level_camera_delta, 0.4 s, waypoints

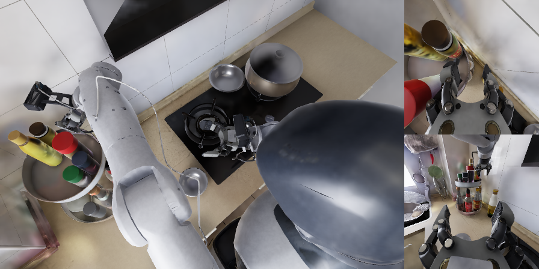R -3 647 300, -98 -19 -8, -8 0 100, 101. L -408 623 353, -69 72 5, 9 1 100, 49. Camera 980, 0 90 43, 100 0 0

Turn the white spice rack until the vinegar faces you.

R500500500500500500499 L497521490500500500501
